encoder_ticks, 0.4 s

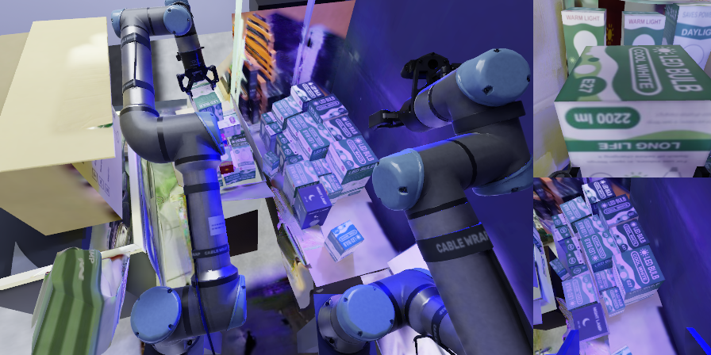R joints -73 -52 -111 -77 80 15, 372 -310 627, 51 -2 -86, 0 -100 2, 88. L joints -79 -152 -14 -129 84 -13, 751 217 373, -39 -18 -90, 42 -91 0, 79. Camera -106 10 1135, 55 -3 -84, -1 -100 3
1223,1453,781,1171,2963,2214,88,1144,323,1884,585,3003,1899,79

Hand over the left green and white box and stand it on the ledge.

1223,1453,781,1171,2963,2214,88,1117,427,1775,543,2885,1792,38
